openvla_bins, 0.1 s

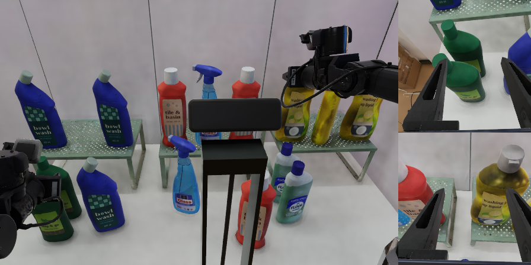R 264 -152 731, -7 -23 97, 100 -4 6, 65. L -352 96 609, -24 -20 95, 96 9 26, 59. Camera 692, 0 -83 -56

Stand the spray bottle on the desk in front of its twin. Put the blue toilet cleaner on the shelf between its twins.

118 131 128 129 126 127 172 133 127 128 127 131 135 156
